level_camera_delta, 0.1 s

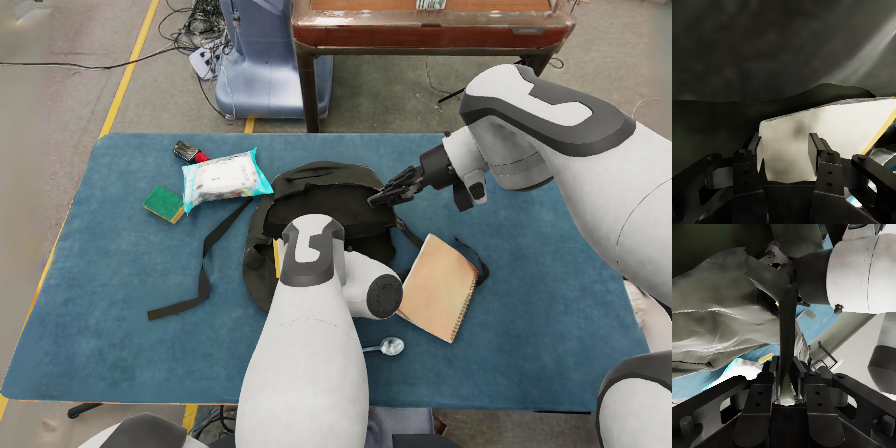R 68 628 331, -82 55 -18, -24 -61 -76, 11. L -42 821 271, -32 83 46, -95 -27 -17, 40. Camera 855, -2 91 40, 100 2 0

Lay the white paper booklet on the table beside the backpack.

R500500500500500500489 L492499498498501500500
